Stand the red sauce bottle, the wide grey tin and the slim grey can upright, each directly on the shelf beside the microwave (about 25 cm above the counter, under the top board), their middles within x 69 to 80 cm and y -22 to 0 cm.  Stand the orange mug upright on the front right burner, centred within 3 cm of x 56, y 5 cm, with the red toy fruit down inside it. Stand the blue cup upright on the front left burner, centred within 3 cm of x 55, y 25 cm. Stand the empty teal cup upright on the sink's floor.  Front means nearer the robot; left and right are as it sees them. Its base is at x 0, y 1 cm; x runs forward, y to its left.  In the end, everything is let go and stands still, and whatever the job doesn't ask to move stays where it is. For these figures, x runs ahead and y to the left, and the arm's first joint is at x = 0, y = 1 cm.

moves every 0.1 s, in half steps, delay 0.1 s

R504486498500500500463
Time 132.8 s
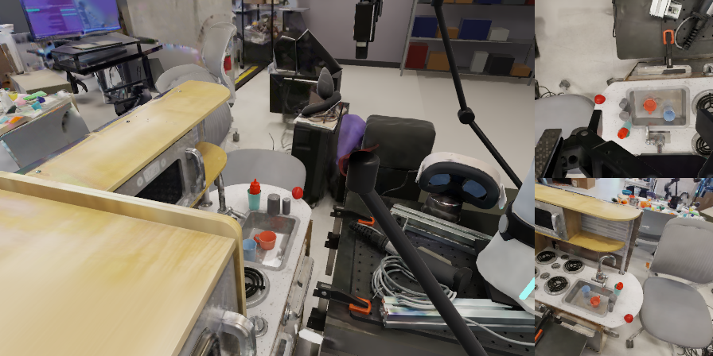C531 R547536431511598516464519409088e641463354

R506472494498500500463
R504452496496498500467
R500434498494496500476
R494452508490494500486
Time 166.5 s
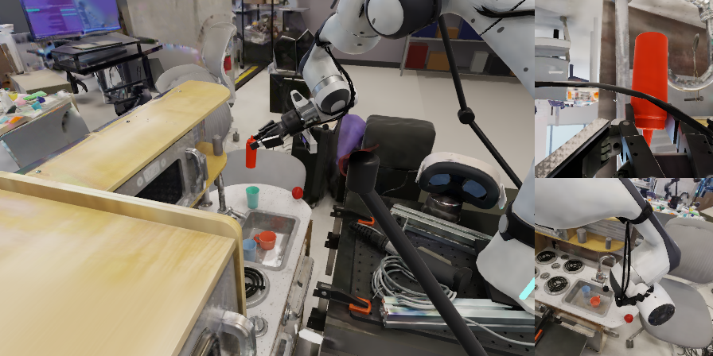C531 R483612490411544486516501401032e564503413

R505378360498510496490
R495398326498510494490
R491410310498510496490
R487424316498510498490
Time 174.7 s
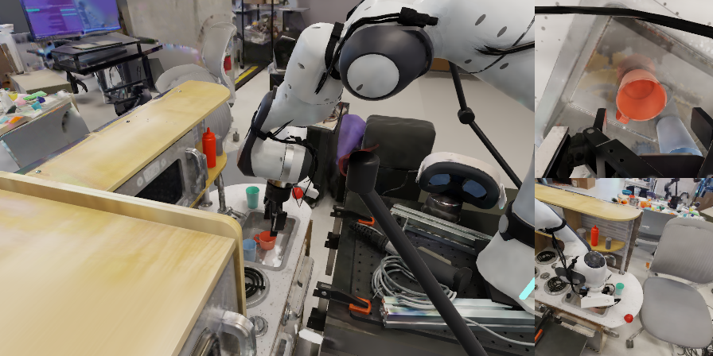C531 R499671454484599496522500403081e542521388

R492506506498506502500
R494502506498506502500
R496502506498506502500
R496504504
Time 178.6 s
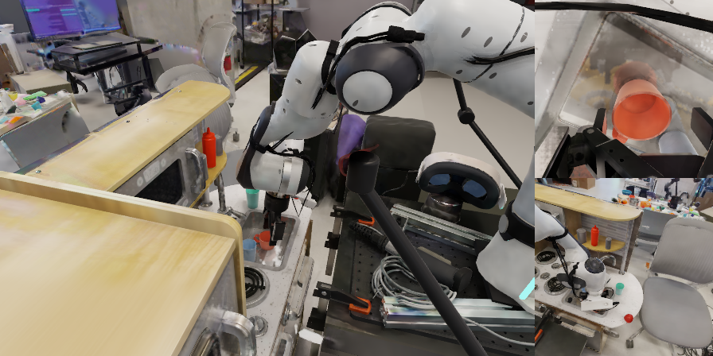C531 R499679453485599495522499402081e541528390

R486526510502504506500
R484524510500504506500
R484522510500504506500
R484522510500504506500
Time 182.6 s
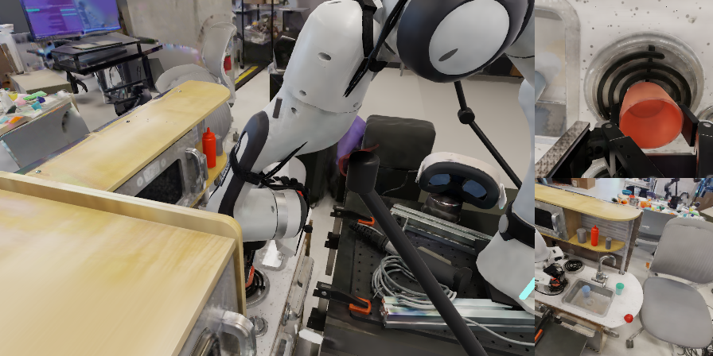C531 R482662399483598503485500401057e543508358

R502496500
R502496500498500500517
R502496498498500500517
R502496498498500500517
R502496496498500500511
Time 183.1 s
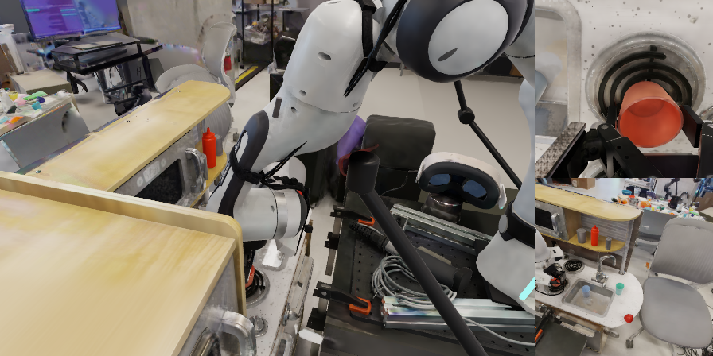C531 R482662399483598503485500401067e543508358

R502496496
R502496496
R502496496
R502496498
R502496498
R502496498
R504498498
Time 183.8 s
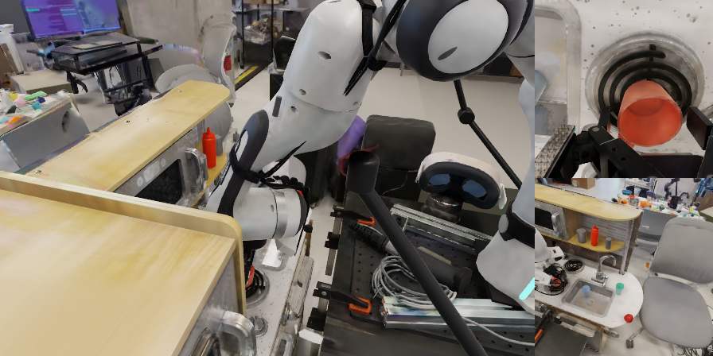C531 R482661399482598503485500401074e543508358

R504498496
R506500496
R506500498
R504500498
hold
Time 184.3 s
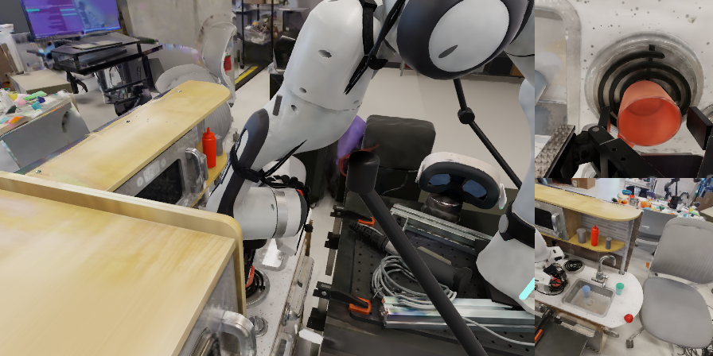C531 R482661399482598503485500401074e543508358

hold
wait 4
R506486500
R512472498
R512448500
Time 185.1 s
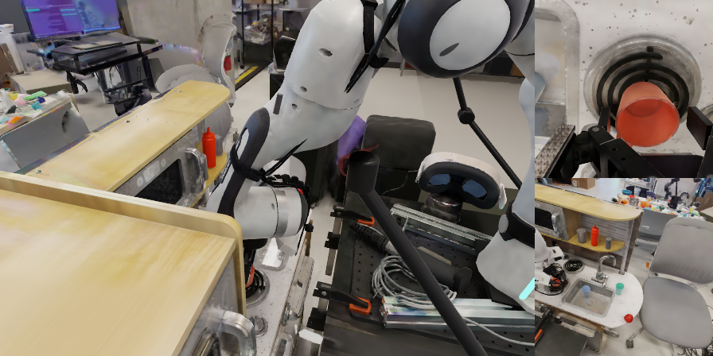C531 R482661399482598502485499401074e543507358

R510430500
R512432518
R516444532502500496500
R536462572502508494492
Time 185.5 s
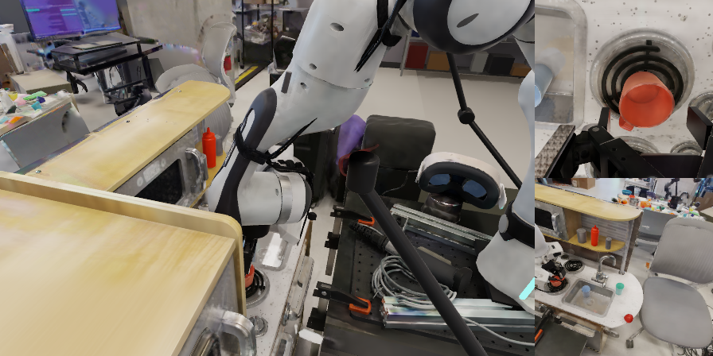C531 R483653400481598501486499401074e546501358

R551476608502514492492
R565488642500522490494
R569492664498526488500e500500572
R569496674498530488500e497506580
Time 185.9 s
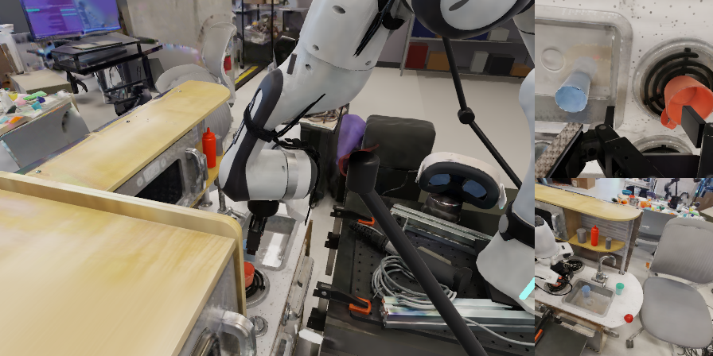C531 R489649412483599503481500402065e548498361

R567498676498532488500
R561502674498534490500
R553504674498534490500
R549512678498532488500
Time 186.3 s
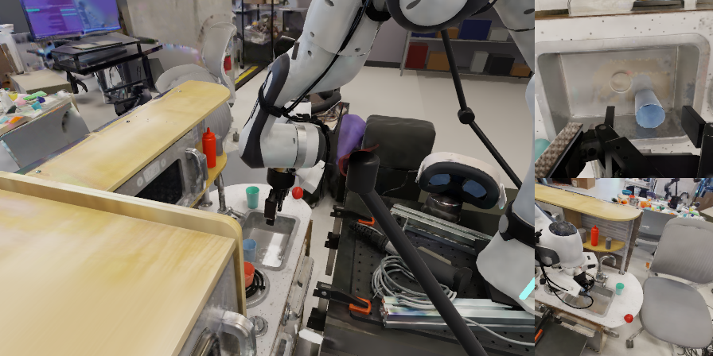C531 R503647441489599502465498406065e549498376

R549520682500532486500
R549526686500532486500
R549530690500532484500e489586596
R547532684500530484500e495590600
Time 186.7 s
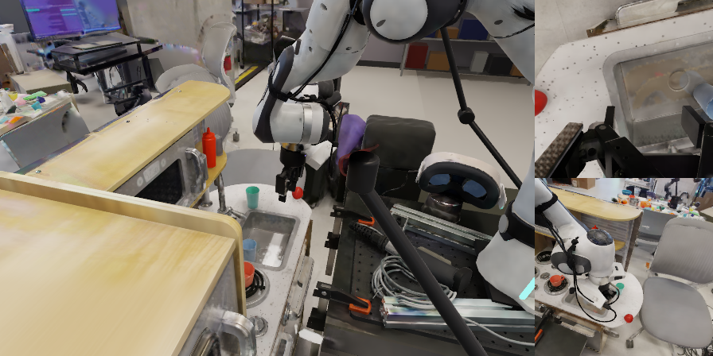C531 R514646466493600500451496413065e549502387

R545534680500526486500
R535534656502520488500
R525534634502514490500
R507540598504508490500
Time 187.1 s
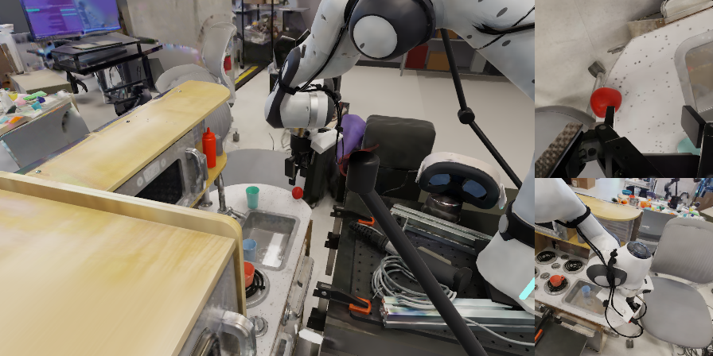C531 R522647488496600498441496419065e551509400

R496546570504504490500
R488552542504502490500
R488556522504502490500
R488546514504502490500
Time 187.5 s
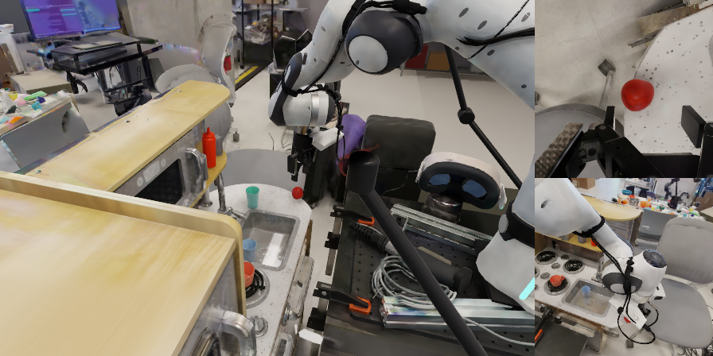C531 R525651499496600498439496421065e552516407

R486536512504502492500
R484524514504502494500
R484518514504502494500
R486516514504502494500
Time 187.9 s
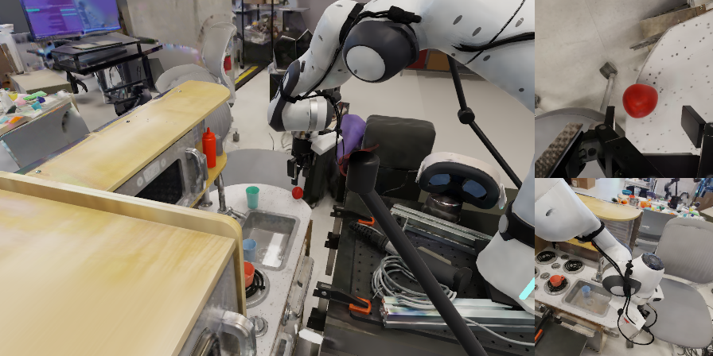C531 R526654499498600498439497421065e551519408

R486516512504504494500
R490516510504502494500
R494514508
R498510504
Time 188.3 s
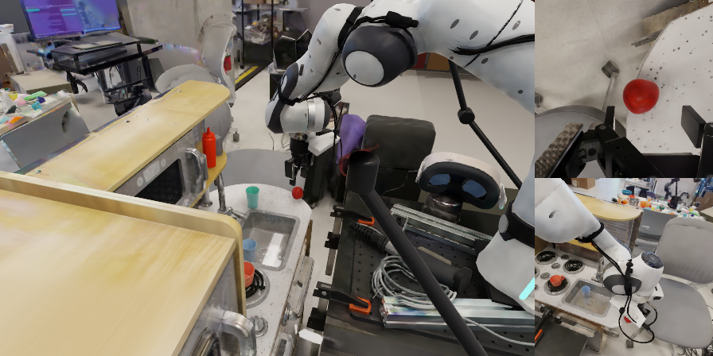C531 R524655500499600499438498421065e551521408

R500502504
R500498502
R500494502
R502494502
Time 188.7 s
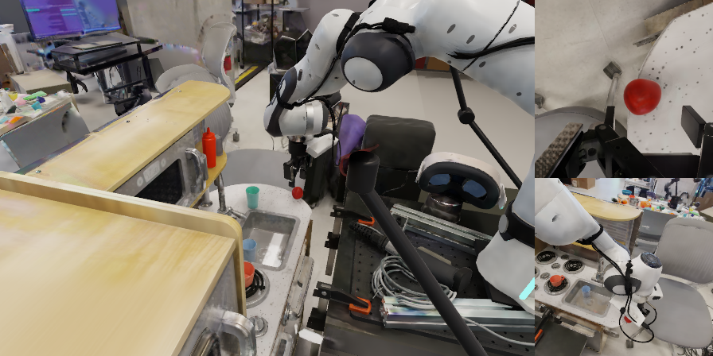C531 R523657500500600500438500421065e551523408

R504494500
R504494500
R504494500
R504496500
R502496498
R502496498
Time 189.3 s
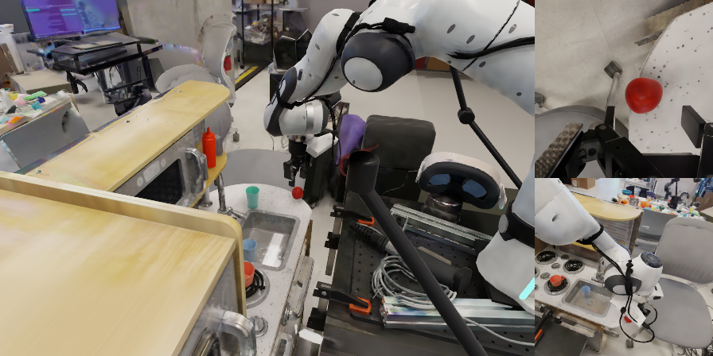C531 R524657500500600500438500421065e551523408

R502496496
R502496496
R502498496
R502498496
R502498496
R500498496
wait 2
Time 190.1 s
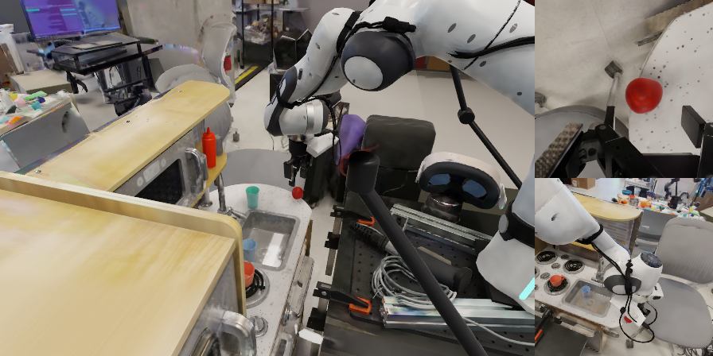C531 R524656500500600500438500422065e551523408

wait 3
R498510506
R496518510
R496538510
R496558510
R496568510
R492570512
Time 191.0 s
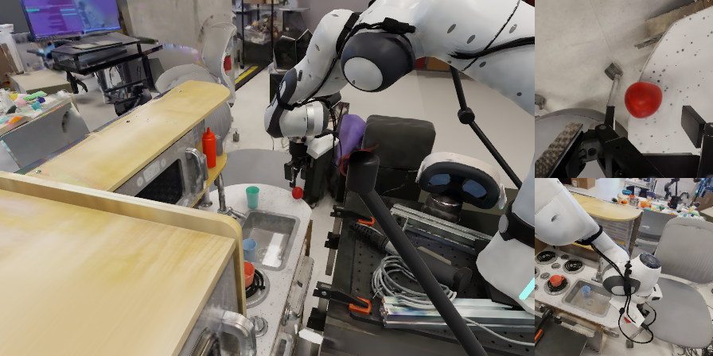C531 R525658499501600500438501421065e550523408

R490562514
R488552514
R488542512
R488534508500502506500
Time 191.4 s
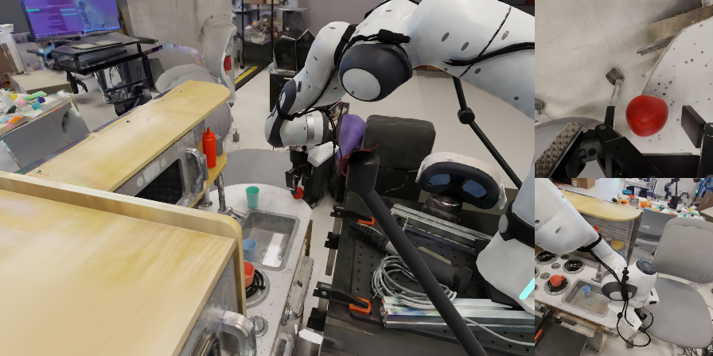C531 R526664499503600500439502421065e550527409

R486528508500502506500
R486524510500502506500
R486522510500502506500
R486522512500502506500
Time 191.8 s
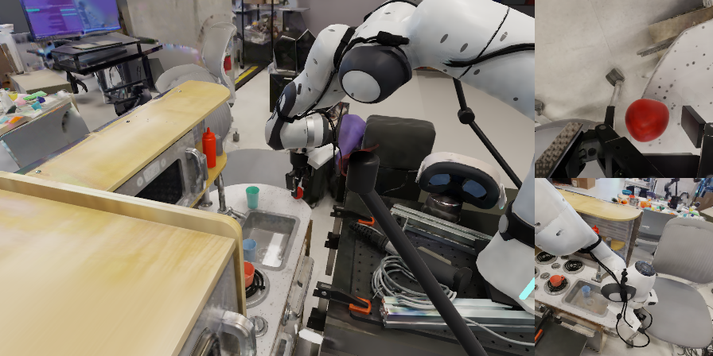C531 R526666498503600500439502421065e550529409

R486520512498502506500
R488520512498502506500
R492514510500502504460
R494510506500500502460
R496502500500500502460
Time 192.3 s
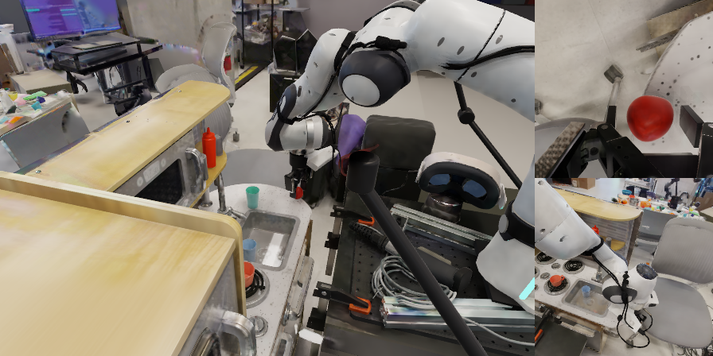C531 R525668500501600500438500422058e551531411

R496498498500498500460
R498496496500498500460
R500496496498498500460
R502498496498500500460
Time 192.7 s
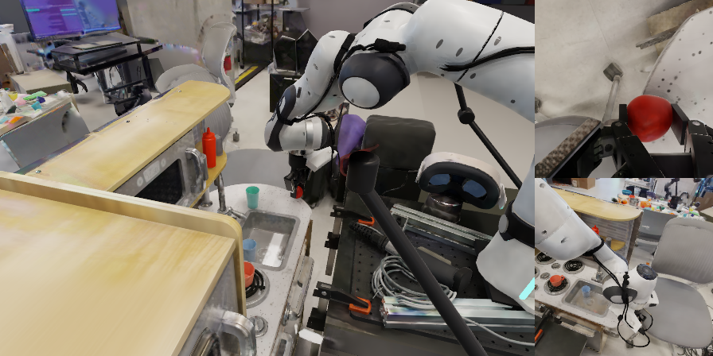C531 R524669500500600500438500422044e551532411

R502498496
R502498496
R502498496
R502498496
R502498496
R502498496
R502498496
R502498496
R506484494
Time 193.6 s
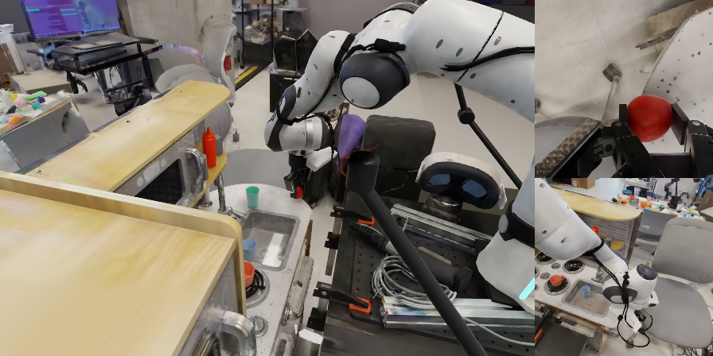C531 R524669500500600500438500422044e551531411

R508470490
R508446492
R506424492
R498420480
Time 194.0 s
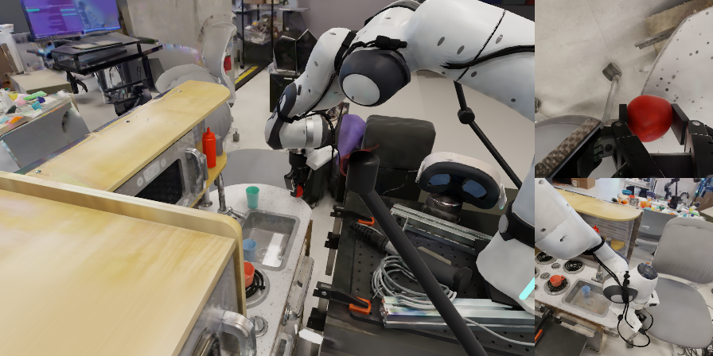C531 R524666500499600500437499422044e551529411

R492426464
R479440420500496496490
R469450384500494494490
R459458350502492494490e481410408
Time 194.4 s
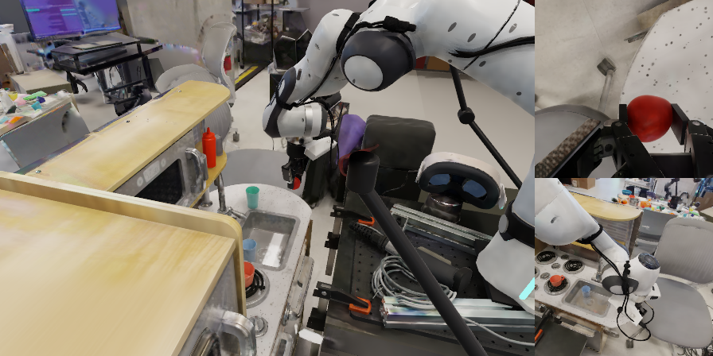C531 R521658498497600499438497422044e551523408

R451460332504492494490e483406398
R449462324506494494490
R451464322506494494490
R453464326506492496490
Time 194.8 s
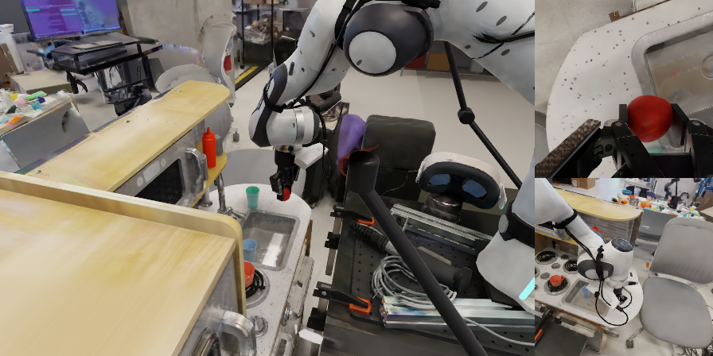C531 R509654473498600497443496418044e547513393

R455466330506492496490
R457468332506492496490
R455470336508494498490
R453472338508494498490e517446418
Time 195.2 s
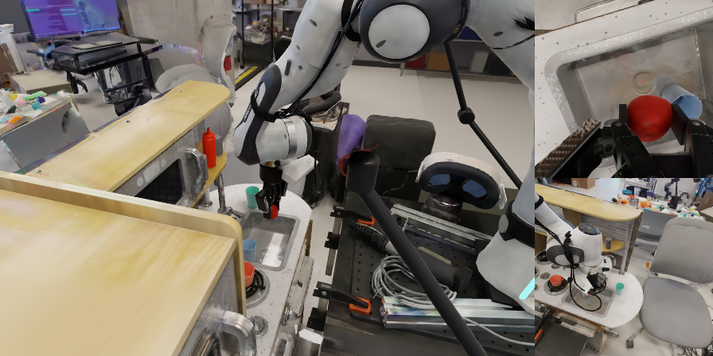C531 R499652446499600496447496415044e545505379

R451474340508492498490e519452420
R451474344508494498490
R451474348508494498490
R457478368508498498490
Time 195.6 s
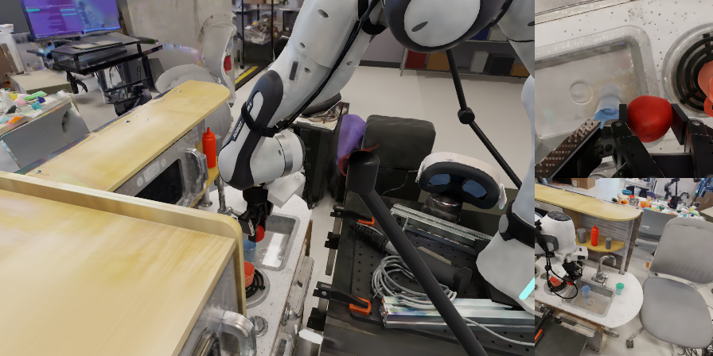C531 R489650420500600496452496412044e546501366

R463482386508500500490
R475488422508502500490
R484494450508502500490
R494504482508504500490
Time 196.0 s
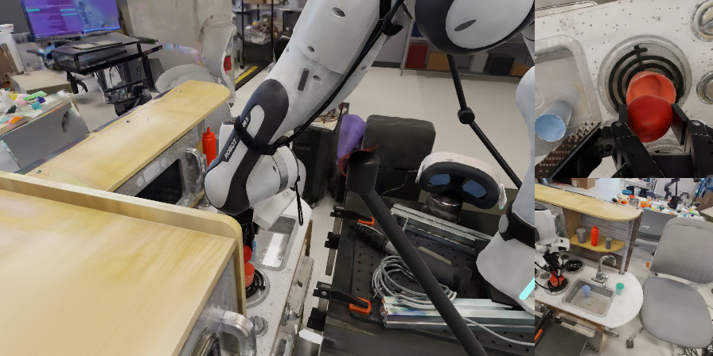C531 R483648402500600496454497411044e547500356

R500512500508504500490
R502512510508504500490
R502510512510504500490
R500508512510502500490
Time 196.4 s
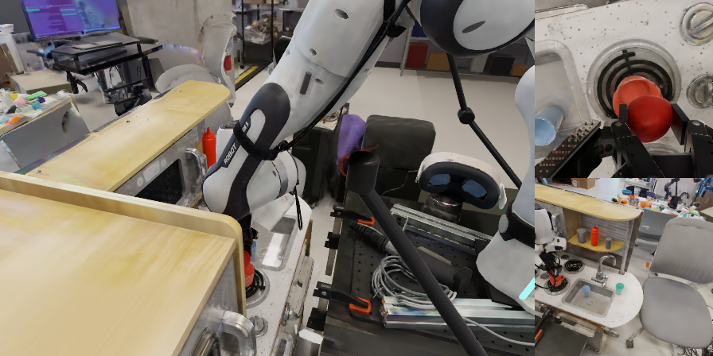C531 R482649398500600496454497411044e547500355

R500506512508502500490e498502508
R500506512508502500490e498500508
R498506512508502502490
R500504510506502502490
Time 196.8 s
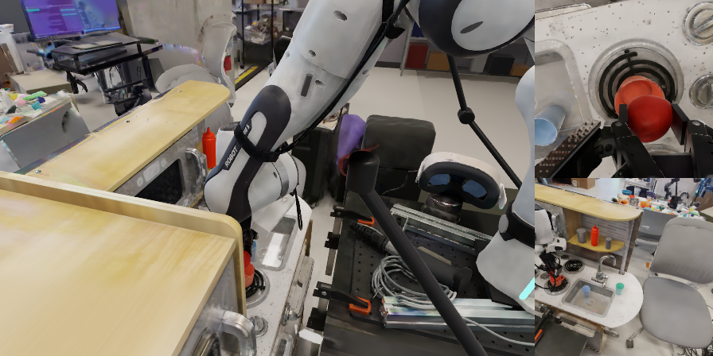C531 R482650398501600497453498412044e547500355

R502502506
R502502502
R502500500
hold
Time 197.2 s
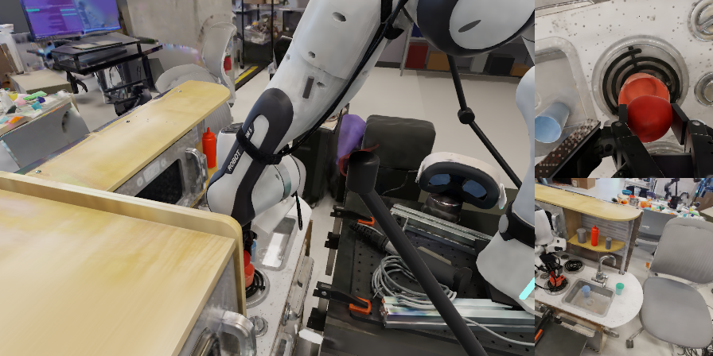C531 R482650399500600500453500412044e547500356

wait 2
R500508500
R502516500
R502526502
R500532502
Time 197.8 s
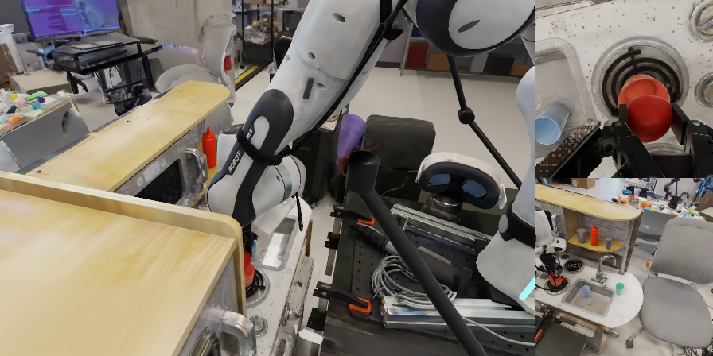C531 R482650399500600500453500412044e547500356

R500530502
R498526502
R492518500
R488510500
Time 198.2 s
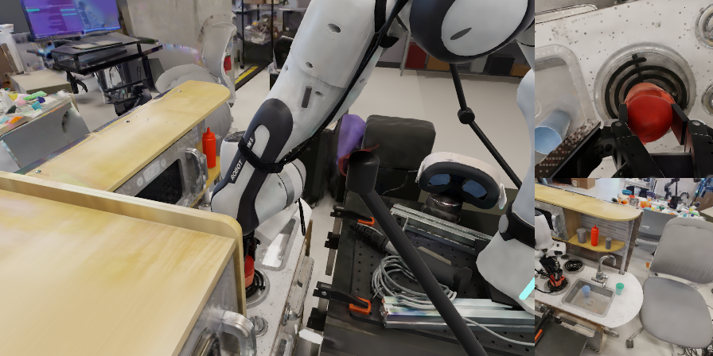C531 R484654399501600500452500412044e546502357

R486506500
R486506502
R486506502
R486506502
R488506500500500502518
R492504500500500500518
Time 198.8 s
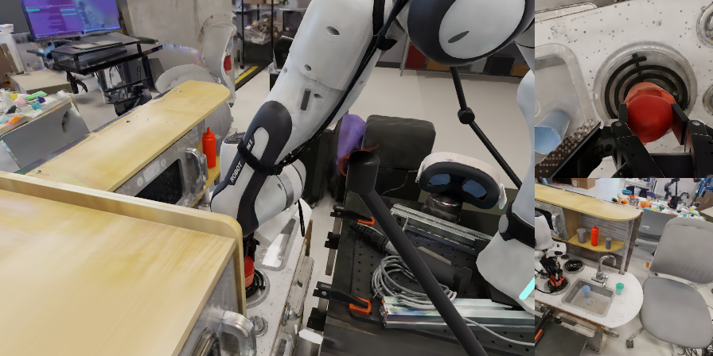C531 R483655399500600500452500412044e545503357

R496504500500500500518
R498502498500498500512
hold
hold
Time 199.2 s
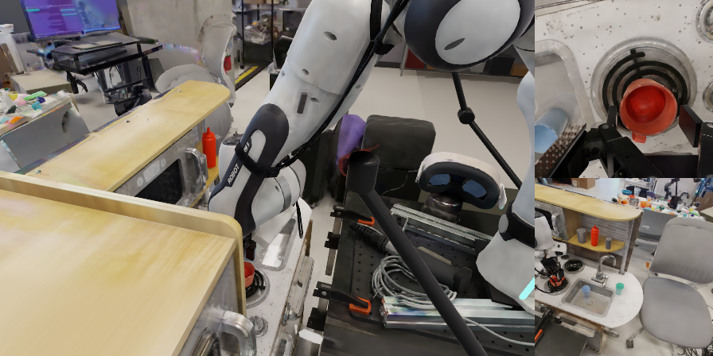C531 R482656399500600500452500412062e545504357

R502496498
R504496498
R504496500
R504496500
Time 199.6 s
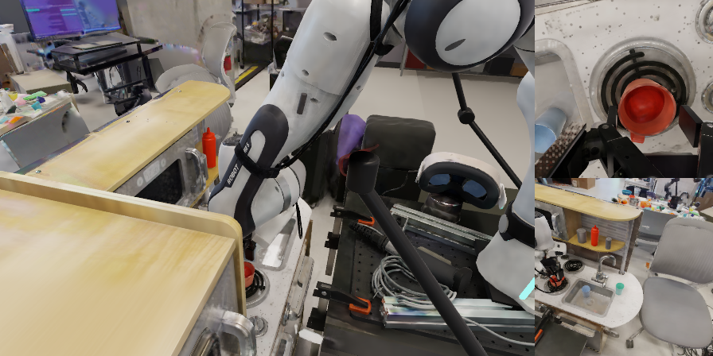C531 R482656399500600500453500412062e545504357

R504496502
R504498502
R504498500
R506498500
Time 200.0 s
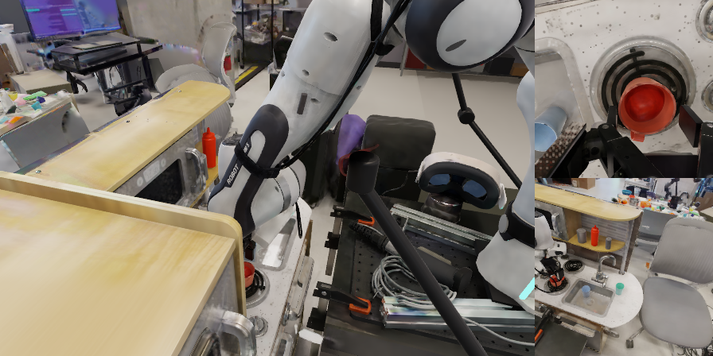C531 R482656399500600501453500412062e545504356

R506500498
R506500498
R504500498
R504498498
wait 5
R504482498
R510468496
R508446496
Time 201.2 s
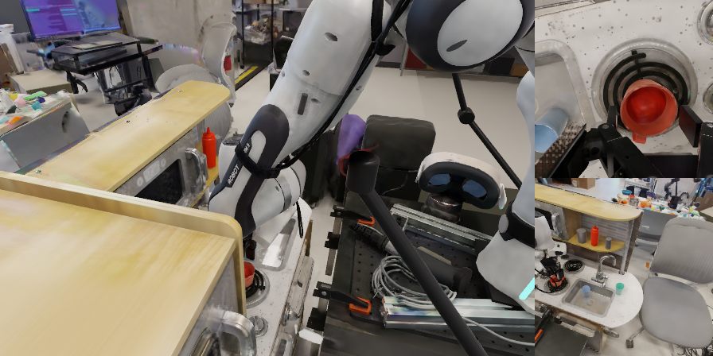C531 R483655399500600501453501412062e545504356

R504428496
R502430514498498500500
R502440534498496500500
R511458578502486502510
